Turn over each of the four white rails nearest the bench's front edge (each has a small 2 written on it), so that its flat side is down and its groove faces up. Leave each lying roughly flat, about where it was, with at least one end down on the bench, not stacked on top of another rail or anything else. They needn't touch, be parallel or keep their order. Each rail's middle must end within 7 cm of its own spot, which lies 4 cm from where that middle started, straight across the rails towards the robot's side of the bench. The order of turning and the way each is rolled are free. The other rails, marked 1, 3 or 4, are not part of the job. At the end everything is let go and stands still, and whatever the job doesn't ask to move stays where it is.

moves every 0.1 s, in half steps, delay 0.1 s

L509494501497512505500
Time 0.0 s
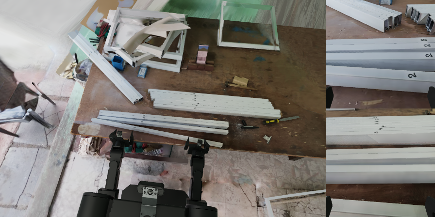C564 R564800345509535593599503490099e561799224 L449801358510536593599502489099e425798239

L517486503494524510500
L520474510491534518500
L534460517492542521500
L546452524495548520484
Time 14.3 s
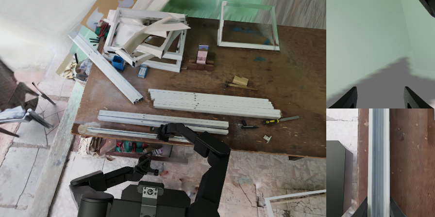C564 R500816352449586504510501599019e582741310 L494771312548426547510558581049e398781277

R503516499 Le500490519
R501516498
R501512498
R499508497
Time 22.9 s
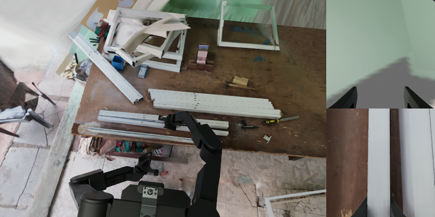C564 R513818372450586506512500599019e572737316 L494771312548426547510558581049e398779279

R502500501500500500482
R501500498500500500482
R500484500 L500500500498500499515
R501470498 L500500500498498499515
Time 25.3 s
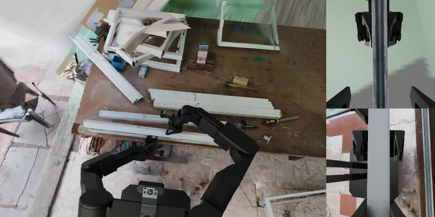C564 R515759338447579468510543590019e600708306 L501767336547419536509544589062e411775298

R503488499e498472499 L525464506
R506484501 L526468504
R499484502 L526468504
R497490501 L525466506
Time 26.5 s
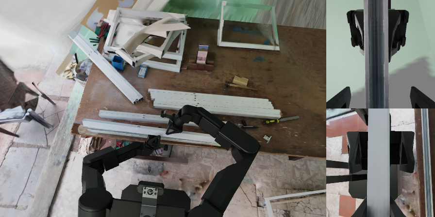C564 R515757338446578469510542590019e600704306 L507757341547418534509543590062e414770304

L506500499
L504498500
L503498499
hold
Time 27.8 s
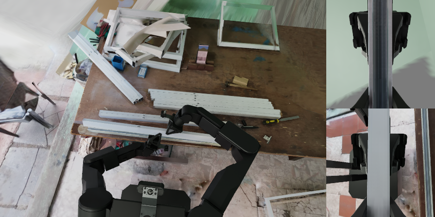C564 R515757338446578469510542590019e600704306 L507757340546418534510543590019e414770305

R500500500500500500531
R500500500500500500531
R500500500499500497526
R501504498498500499507
R499504497
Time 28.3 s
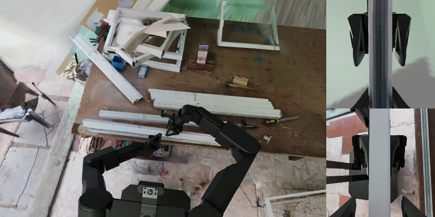C564 R515756338445578469510542590048e600704306 L507757340547418534510543590019e414770305

R501504498
R501504498
R511486505
R524466510
R536450522 L499512497490500501490
R543442529 L500526493480500502490
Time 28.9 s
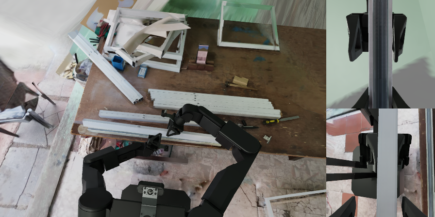C564 R517753338446577467508544589048e600702305 L507757340546419535510544589019e414771304

R535454527 L501536487462502505490
R524468517e502464492 L501540484447502505490
R516482512e498468496 L498536477443504505490
R517490510 L501526484438506502490
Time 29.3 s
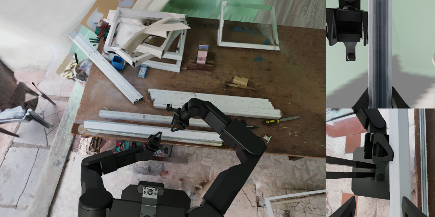C564 R522744341445577468508543590048e602697303 L507764344548436560505570571019e411772301

R510498506 L503518483442506502490
R509502505 L502516489441506501490
R509502505 L501514494441506501490
R509502505e496482500 L501510498443504500490
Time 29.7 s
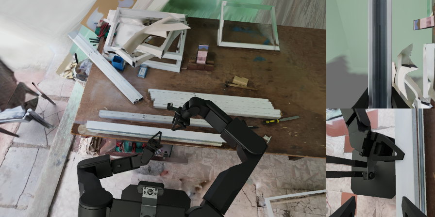C564 R522743341445578469509543590048e601694303 L507774346550475583501596528019e407772298

R507502504e494478499 L499502509444502499490
R509500505 L498494518446502500490
L498488527450502502490e495482516
L494490532450500502490e500482519
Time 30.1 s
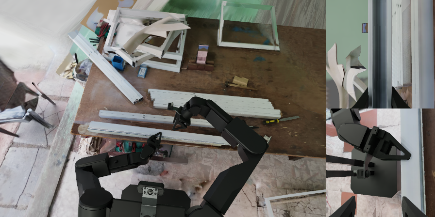C564 R523743342446578469510542590048e601692303 L507784348551521583496598478019e405770300

L495496535447498498490
L500498538448498501490
L498508546449496503490
Re493482500 L493522550447494505490
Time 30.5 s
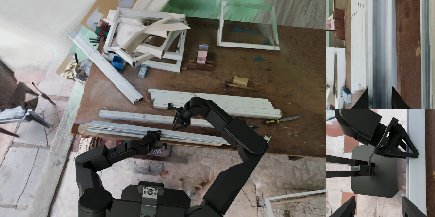C564 R523744342446578469510543590048e601692303 L507788351551557564492577437019e406765305

Re493482500 L488532549444494508490
L491536549442494506490
L490542550444492508490
L488550547441492508490
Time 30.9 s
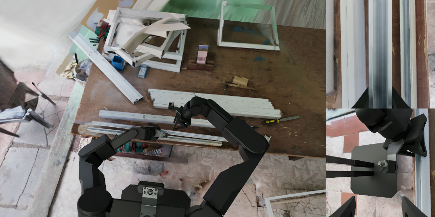C564 R524743342445578469510542590048e600690303 L506795355548582531489541409019e411759313

L488556539445494509490
L489558533452494510490
L491564523467494508490
L492570521483496504490
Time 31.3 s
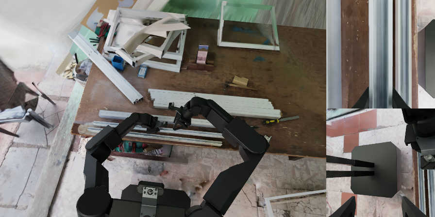C564 R524743342446578469510542590048e600690303 L505803360544590501489507401019e420754320

L490562508491498504490
L497550505
L503538499e516518493
Re494488501 L505534491e512520491
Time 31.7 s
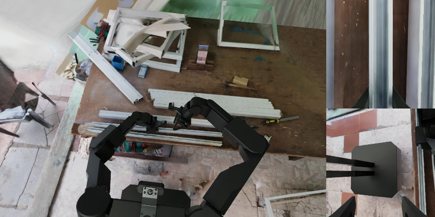C564 R524744342446578469510543590048e600690303 L503815364541591497491500400019e425754321

Re494488501 L510526492496498495490
R503498502 L504526490
L500522493
L502518492
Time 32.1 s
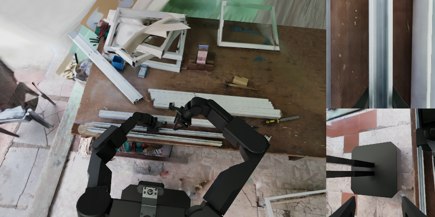C564 R524743342445578469510543590048e600689303 L503818364541591497491501400019e427755321

L506514490
L505514489
L505514489
L505514489
L505514489
L505514489
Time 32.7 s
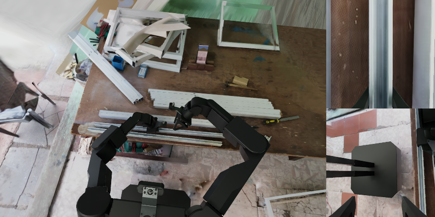C564 R524744342445578469510543590048e600688303 L503818364542591497491501400019e427755321

L502514489
L500514488
L500514488
L499512490
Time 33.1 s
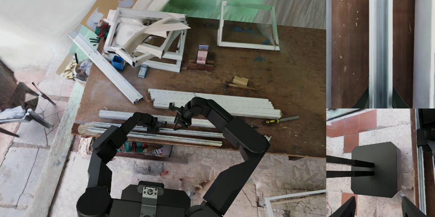C564 R524743342445578469511543590048e600688303 L504818364542591497491501400019e427756321

L499506494497500501519
L499498502497500501519
L499500502499500502517
L498492508
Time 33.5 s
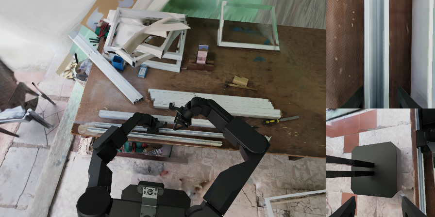C564 R524743342445578469511543590048e600688303 L504819363543590495491499400035e428756321

L494478510
L493464512
L486440515
L483418516
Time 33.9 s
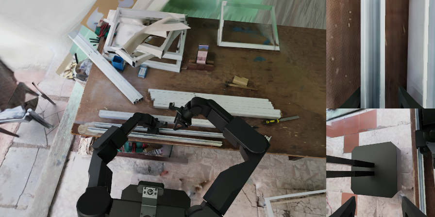C564 R524743342445578469511543590048e600688303 L504818362542591493491496400036e428756321

L479414541514500497512
L484416563521502496512
L488440584520500498523
L484468598519498500518
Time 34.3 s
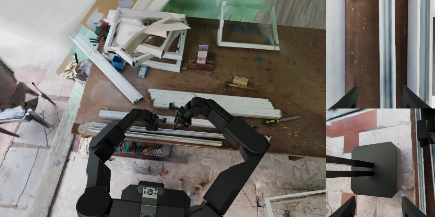C564 R524743342445578469510543590048e600688303 L502807367543590497489502401051e425752323

L485492585512494500512
L493500564509496501500
L495506542508498502500
L498502527507498504500
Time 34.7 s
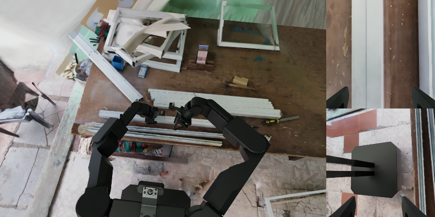C564 R524743342445578469510543590048e600688303 L502808380545589505490510401066e430745327

L495494520507500504500
L495486516
L493482515
L495480516
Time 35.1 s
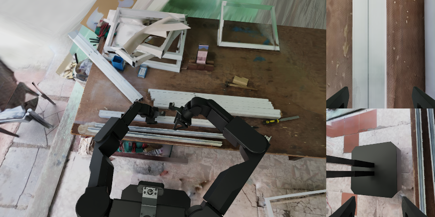C564 R524743342445578469510543590048e600688303 L502810381544589506490511401066e432745327

L495480516
L495480516
L494484513
L496492507
hold
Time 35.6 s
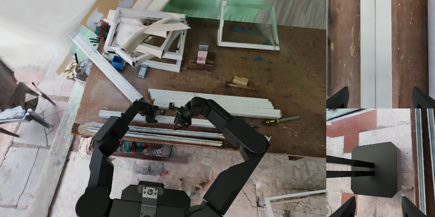C564 R524743342445578469510543590048e600688303 L502808383544589507490513401066e433743328

hold
L506512501
L512524503
L515536502
L520534503
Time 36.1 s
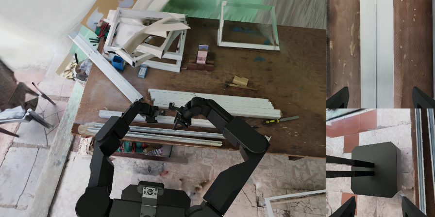C564 R524743342445578469510543590048e600688303 L502810383544590508490514401066e433743328

L515526502
L507520507
L506518506
L507516504
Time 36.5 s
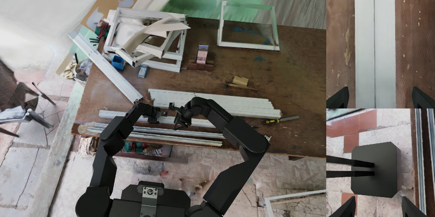C564 R524743342445578469510543590048e600688303 L505815384544589508490513401066e440743329

L508516502
L507514504
L507514504
L507512504
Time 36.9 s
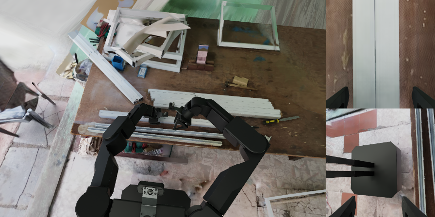C564 R524743342445578469510543590048e600688303 L507819384544589507490513401066e444742329

L503506502
hold
hold
hold
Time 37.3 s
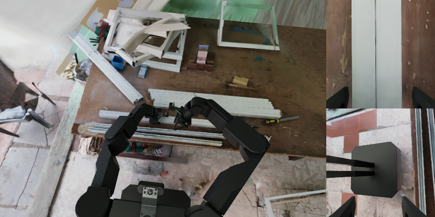C564 R524743342445578469510543590048e600688303 L507820385544590507490513401066e446742330

L500500500500498500460
L500500500500498500460
L504500498499500497460
L503502499498500499462
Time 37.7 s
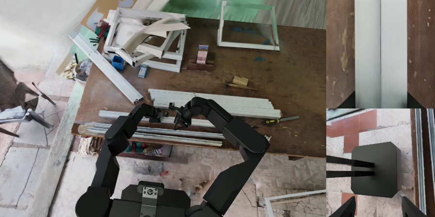C564 R524743342445578469510543590048e600688303 L507820385543590508490513401039e446742330

L501500498500500500462
L503498499500500500462
R500500500500500500534 L500486496
R500500500500500500534 L500472493
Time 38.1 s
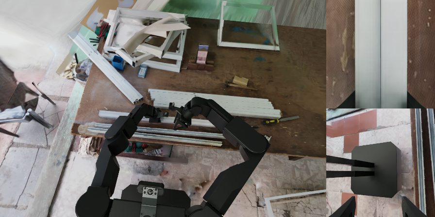C564 R524743342445578469510543590055e600688303 L507820385542590507491513401039e445742329

R500500500500500500520 L504458493515502495490
L506448494529502492490
L512434477545506488490
L522420464559508485490
